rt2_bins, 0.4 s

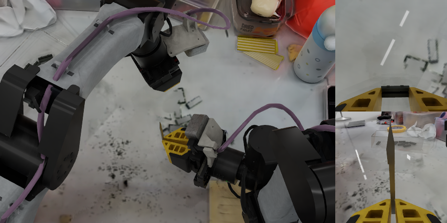R 275 -46 69, 43 88 -19, 90 -44 -3, 4. L 421 -40 50, 4 -28 -96, -89 -44 9, 27. Camera -2 0 866, 39 -5 -92, -3 -100 4

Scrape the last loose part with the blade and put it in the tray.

0 129 143 131 122 113 128 255 84 174 158 88 119 52 255
